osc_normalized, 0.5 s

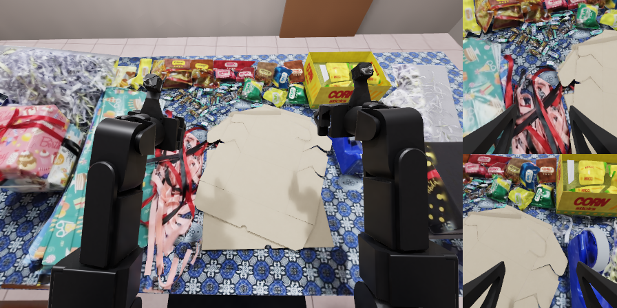R 549 -221 174, 72 6 -69, 9 -100 0, 79. L 522 167 167, 69 -15 -70, -21 -98 0, 59. Base. Camera 220 24 557, 50 0 -87, 0 -100 0

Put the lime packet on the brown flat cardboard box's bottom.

[0.000, 0.000, 0.000, 0.000, 0.000, 0.000, -0.60, 0.000, 0.000, 0.000, 0.000, 0.000, 0.000, -0.19, 0.092, 0.001, 0.000]
